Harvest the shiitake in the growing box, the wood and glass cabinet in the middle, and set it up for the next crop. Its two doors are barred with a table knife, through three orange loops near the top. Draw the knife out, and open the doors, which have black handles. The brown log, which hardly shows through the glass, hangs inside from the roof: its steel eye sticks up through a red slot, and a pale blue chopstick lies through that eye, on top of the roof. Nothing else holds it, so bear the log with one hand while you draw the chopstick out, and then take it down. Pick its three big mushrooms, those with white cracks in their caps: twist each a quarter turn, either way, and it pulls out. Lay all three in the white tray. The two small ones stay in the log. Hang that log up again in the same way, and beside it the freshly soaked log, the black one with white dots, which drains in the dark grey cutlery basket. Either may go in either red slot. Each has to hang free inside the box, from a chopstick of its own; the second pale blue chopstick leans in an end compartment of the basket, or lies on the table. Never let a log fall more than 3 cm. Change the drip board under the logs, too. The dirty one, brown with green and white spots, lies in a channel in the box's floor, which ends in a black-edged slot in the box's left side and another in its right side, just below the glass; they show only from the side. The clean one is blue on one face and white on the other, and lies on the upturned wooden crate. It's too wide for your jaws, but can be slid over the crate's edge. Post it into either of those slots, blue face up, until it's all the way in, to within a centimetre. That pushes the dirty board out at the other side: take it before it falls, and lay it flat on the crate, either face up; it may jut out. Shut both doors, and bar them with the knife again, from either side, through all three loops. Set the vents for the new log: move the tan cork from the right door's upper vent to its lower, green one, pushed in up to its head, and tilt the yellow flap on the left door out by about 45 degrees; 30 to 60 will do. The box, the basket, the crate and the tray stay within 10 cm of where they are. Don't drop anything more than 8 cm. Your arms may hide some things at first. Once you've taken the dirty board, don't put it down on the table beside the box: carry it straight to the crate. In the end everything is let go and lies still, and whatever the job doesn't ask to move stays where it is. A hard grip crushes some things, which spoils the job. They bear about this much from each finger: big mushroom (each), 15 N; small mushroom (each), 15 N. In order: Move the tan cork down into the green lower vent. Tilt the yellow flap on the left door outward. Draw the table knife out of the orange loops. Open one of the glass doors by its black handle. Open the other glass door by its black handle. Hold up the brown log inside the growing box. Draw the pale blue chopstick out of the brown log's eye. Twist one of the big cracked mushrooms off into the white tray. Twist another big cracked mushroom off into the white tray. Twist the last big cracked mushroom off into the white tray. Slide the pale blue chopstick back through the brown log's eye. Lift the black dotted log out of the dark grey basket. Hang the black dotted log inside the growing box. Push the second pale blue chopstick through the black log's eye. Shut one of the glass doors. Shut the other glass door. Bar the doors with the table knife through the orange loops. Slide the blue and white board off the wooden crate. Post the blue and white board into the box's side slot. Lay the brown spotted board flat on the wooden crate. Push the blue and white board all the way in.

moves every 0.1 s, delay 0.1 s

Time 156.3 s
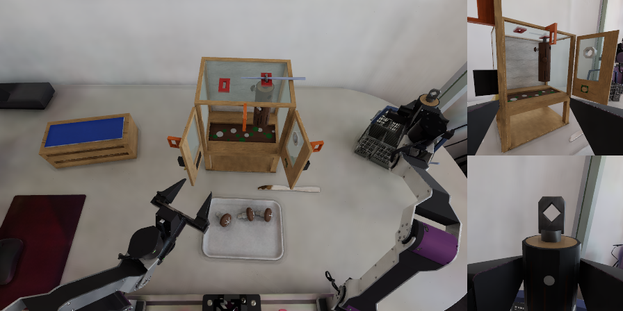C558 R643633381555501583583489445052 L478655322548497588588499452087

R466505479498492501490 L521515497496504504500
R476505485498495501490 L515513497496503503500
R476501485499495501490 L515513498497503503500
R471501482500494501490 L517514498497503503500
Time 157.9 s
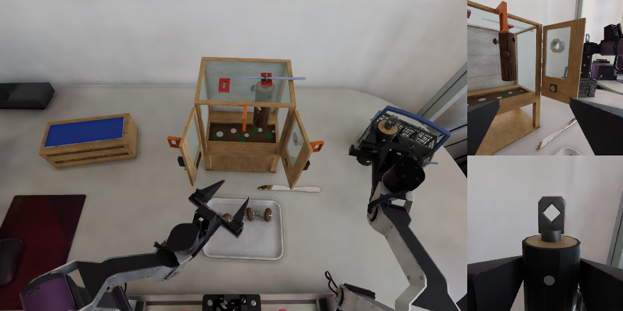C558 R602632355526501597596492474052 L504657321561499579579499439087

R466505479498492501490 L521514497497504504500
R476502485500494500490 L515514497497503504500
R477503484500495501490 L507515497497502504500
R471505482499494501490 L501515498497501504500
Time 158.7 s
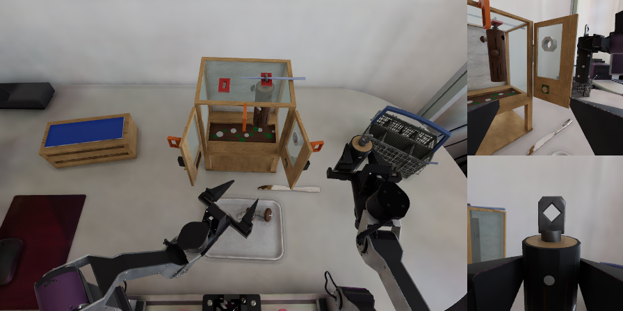C558 R581632341509501600599493491052 L510657320563500577577499437087

R466504479499492501490 L500513498497500503500
R477503485499495500490 L500513498497500504500
R477503485499495500490 L500513498497501504500
R473504482499494500490 L500512499498500504500
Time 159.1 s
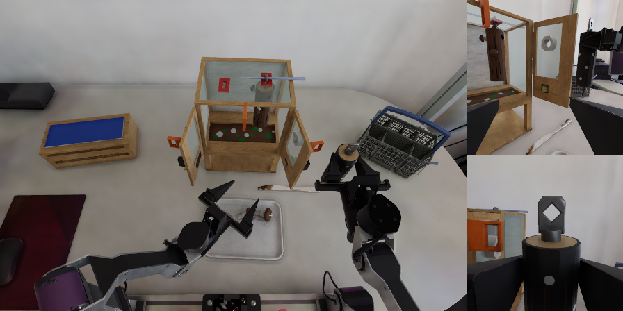C558 R570631335501501600600494499052 L510657320564500577577499436087

R466504479499492500490 L499512499498500503500
R477503485499495500490 L500512499498500503500
R476504486499494500490 L500513499498500504500
R472505484499494500490 L499513498497501504500
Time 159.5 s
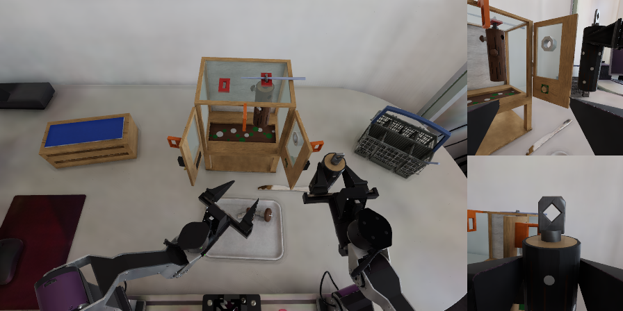C558 R560631328493500600600494507052 L510657320564500577577499436087

R465505481499491500490 L499512498497501503500
R476504487498494500490 L499512499498500504500
R474504492498494500490 L500513499498500504500
R468503495499494500490 L499513499497500503500
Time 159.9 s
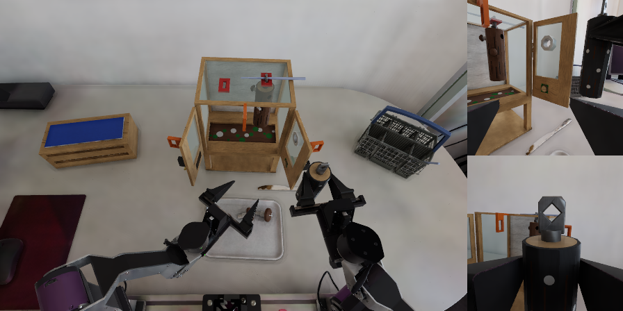C558 R550631322485500599599496515052 L510657320564500577577499436087

R459503496499491500490 L499513499497500503500
R472505499498494499490 L499512499498500504500
R473505507498495498490 L499512499498500504500
R470503513499496499490 L499513499497500504500
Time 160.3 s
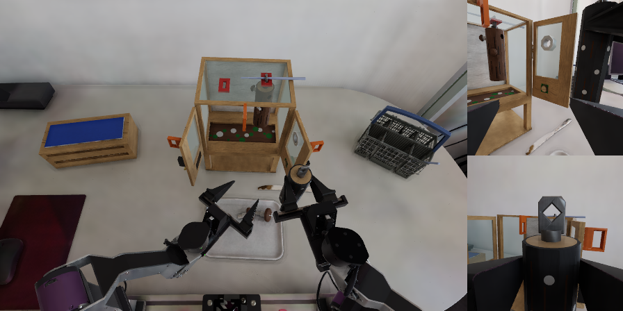C558 R538630320476500597597497524052 L510657320564500577577499436087

R463504516499495498490 L499513499497500503500
R473507512498496498490 L499512499498500503500
R474506514498496498490 L503513503498500504500
R470503517499495499490 L507513507498500504500
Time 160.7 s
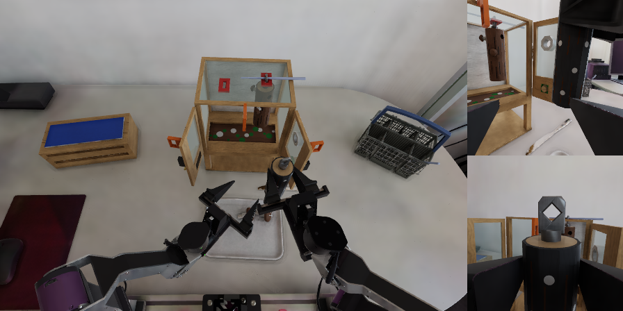C558 R527629325472499596596497528052 L510657320564500577577499436087

R468503518499495499490 L508513509497500504500
R474507516498496498490 L506514508497500504500
R485506509498498498490 L507514511497500504500
R494505504 L509515512497500504500
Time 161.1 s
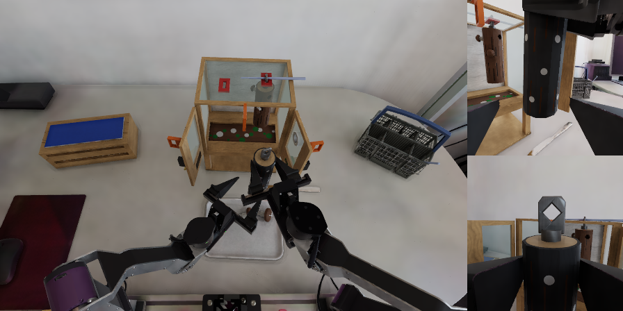C558 R517629331466499594594497534052 L514657323564500577577498436087

R498504501 L509515512497500504500
R499505501 L505515507497500504500
R498506501 L503515506498500504500
R499506501 L504515506498500504500
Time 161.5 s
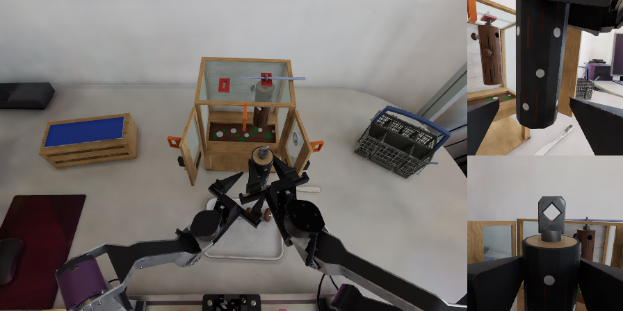C558 R516629331466499594594497534052 L517657327564500577577498436087

R499505501 L504515507497500504500
R499505500 L504514507497500504500
R499505500 L504514507497500504500
R499505500 L504515506497500504500
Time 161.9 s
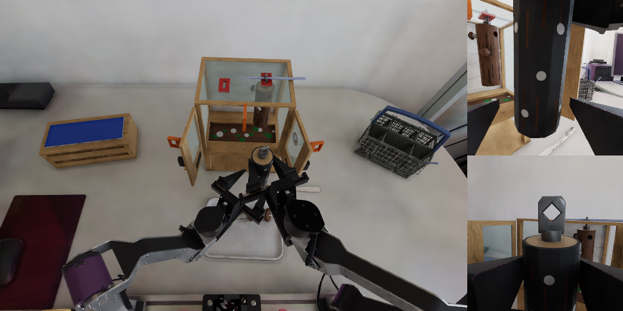C558 R516629331466499594594497534052 L518657329564500577577498436087

R499505500 L502515504497500503500
R499505500 L500515502497500503500
R499505500 L499514501497500504500
R499504501 L499513500498500504500
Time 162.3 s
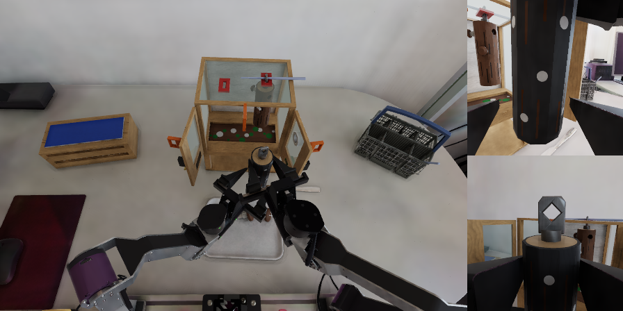C558 R516629331466500594594497534052 L520657331564500577577498436087

R499504501 L498513500498500504500
R500503500 L498513500497500503500
R500502500 L498513500497500503500
R500502500 L499513500498500504500
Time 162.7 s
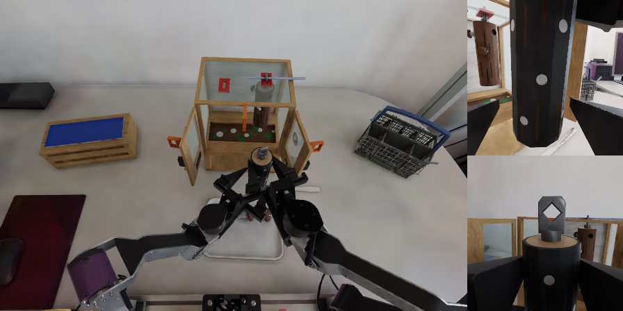C558 R516630331466500594594497534052 L520657331564500577577498436087

R500502500 L499514500498500504500
R500502500 L498514500497500503500
L498513500497500504500
L498513500498500504500
L499513500498500503500
L499514500497500503500
L499513500497500504500
L498514500497500504500
L498513500497500503500
